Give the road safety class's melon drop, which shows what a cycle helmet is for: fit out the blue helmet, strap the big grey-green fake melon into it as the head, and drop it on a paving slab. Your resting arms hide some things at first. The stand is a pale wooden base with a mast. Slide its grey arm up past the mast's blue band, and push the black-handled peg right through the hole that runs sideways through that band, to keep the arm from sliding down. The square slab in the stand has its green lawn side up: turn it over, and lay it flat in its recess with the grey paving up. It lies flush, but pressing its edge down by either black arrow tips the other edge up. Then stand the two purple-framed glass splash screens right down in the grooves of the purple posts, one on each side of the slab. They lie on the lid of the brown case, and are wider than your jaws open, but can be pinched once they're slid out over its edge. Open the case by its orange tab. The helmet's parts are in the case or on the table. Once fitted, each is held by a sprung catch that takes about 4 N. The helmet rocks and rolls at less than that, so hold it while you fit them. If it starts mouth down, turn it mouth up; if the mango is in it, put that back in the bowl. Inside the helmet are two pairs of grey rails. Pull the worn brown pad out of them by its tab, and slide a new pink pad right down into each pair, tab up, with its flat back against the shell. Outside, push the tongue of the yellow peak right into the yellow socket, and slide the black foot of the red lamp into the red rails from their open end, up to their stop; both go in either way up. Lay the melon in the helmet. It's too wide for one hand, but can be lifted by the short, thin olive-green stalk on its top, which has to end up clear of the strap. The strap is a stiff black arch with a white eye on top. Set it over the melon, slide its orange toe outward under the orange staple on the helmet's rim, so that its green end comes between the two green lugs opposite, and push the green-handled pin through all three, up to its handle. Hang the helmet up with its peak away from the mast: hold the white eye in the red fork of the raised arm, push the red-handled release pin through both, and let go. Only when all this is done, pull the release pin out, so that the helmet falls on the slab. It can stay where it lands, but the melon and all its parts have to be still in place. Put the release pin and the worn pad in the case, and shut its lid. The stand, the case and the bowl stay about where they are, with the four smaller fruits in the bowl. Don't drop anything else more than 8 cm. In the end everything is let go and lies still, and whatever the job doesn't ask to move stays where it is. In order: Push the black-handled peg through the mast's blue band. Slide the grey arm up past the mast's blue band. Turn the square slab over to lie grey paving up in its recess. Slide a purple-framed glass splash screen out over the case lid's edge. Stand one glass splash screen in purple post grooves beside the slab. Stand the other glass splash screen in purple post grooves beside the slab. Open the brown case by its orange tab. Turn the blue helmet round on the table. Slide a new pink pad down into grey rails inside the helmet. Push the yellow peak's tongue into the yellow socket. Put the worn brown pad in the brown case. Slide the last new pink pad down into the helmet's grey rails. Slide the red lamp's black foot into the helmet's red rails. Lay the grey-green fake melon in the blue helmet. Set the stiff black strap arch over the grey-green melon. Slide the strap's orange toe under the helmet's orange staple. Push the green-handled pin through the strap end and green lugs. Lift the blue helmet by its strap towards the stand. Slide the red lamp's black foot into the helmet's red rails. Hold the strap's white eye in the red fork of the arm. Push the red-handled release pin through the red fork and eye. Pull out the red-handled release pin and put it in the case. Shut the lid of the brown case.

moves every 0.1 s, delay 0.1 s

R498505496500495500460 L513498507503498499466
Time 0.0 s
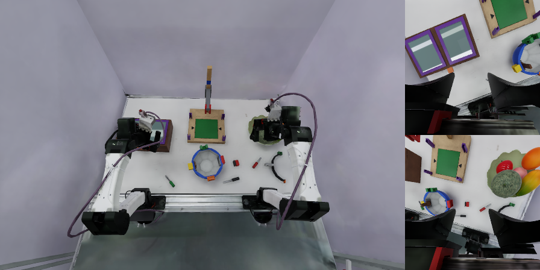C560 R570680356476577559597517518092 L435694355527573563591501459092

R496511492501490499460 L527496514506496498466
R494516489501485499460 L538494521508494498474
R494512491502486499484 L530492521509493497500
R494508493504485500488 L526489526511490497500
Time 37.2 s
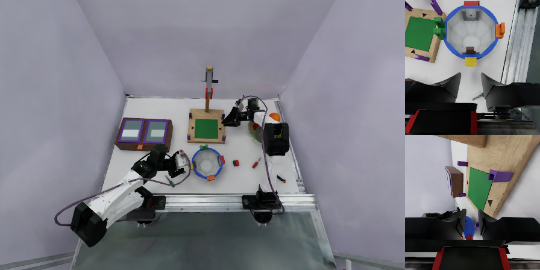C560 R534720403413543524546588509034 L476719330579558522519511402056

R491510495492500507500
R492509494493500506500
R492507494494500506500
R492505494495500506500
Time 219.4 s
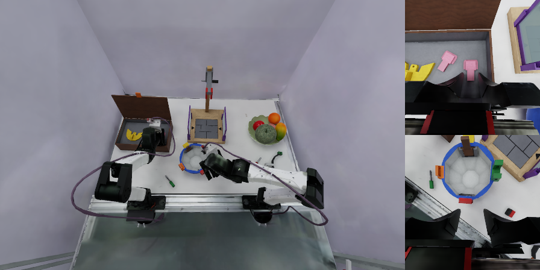C560 R510709327456575549577503564065 L436729382506551585600501492041

R495470515502465506500
R494472515502464506500
R495476513502463506500
R496482512501463506500
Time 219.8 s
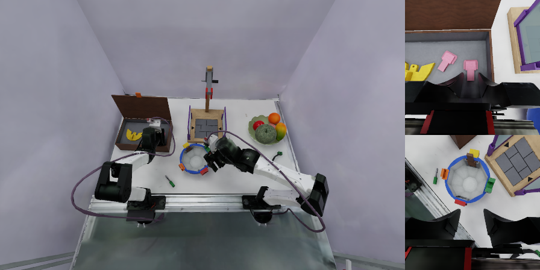C560 R512702334444573540562504579065 L436729383506551586600501492041

R495487511501462507500
R495495511500462507500
R496498510500462507500
R496501510501463508500
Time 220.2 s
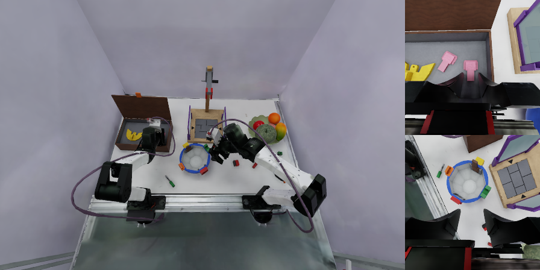C560 R515699341434571524539505592065 L436729383506551586600501492041

R496502510501463509500
R496507510501463510500
R497511511501463511500
R498515511500464512500
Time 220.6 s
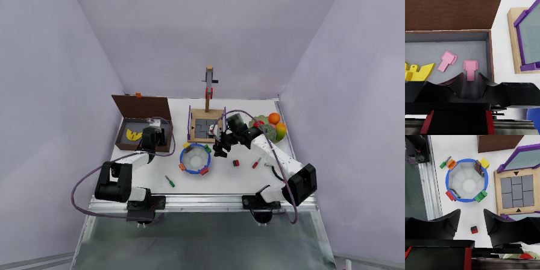C560 R516702347429570505511505599065 L436729383506551586600501492041

R499517509500465512500
R498509502499473511500
R498507501499475512500
R498505500499478512500
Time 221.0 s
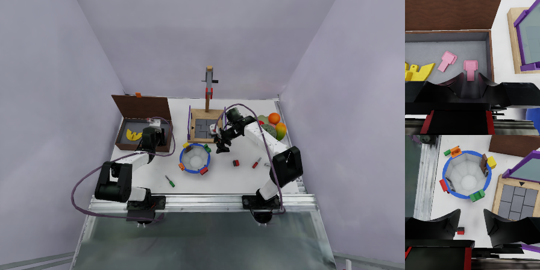C560 R518709353428568486484504599065 L436729383506551586600501492041

R498505503498479512500
R498505500496485510500
R499504497495487510500
R498500496496489510500
